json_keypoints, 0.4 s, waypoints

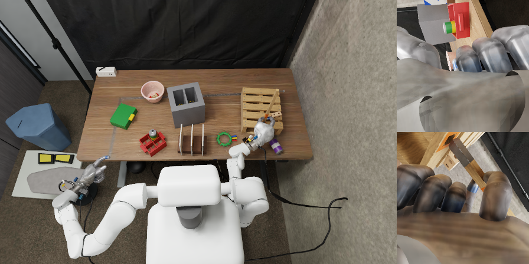R 508 -440 166, 98 -12 -16, 13 99 5, 11, tips -44 -159 215, -46 -192 218, -19 -163 137, 2 -167 131, 22 -172 125. L 272 461 130, 23 -97 7, 75 13 -65, 91, tips -54 115 214, -58 225 215, -11 152 136, 10 155 132, 31 158 127. Camera -188 -30 1350, 46 -1 -89, -4 -100 -1
{"right": {"points": [390.4, -425.7, 184.3, 506.1, -455.2, 164.8, 510.1, -424.7, 166.3], "thumb": [-44.0, -158.9, 215.0], "index": [-45.8, -192.0, 217.8], "middle": [-18.6, -163.2, 136.6], "ring": [1.5, -167.2, 131.0], "little": [21.8, -171.6, 125.3]}, "left": {"points": [244.8, 577.4, 122.4, 314.0, 468.3, 94.2, 231.0, 453.4, 166.3], "thumb": [-53.6, 115.4, 213.7], "index": [-58.0, 225.2, 214.6], "middle": [-10.7, 152.1, 136.5], "ring": [9.7, 154.9, 131.7], "little": [30.7, 157.8, 126.5]}}

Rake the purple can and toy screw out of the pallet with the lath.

{"right": {"points": [389.7, -426.4, 171.4, 506.0, -451.7, 152.8, 508.7, -431.9, 153.8], "thumb": [-44.1, -158.7, 215.1], "index": [-45.9, -192.1, 217.9], "ring": [1.5, -167.3, 130.9]}, "left": {"points": [245.0, 577.3, 122.7, 314.4, 468.2, 94.2, 230.7, 453.3, 166.8], "thumb": [-53.9, 115.8, 213.8], "index": [-57.7, 224.6, 214.8]}}
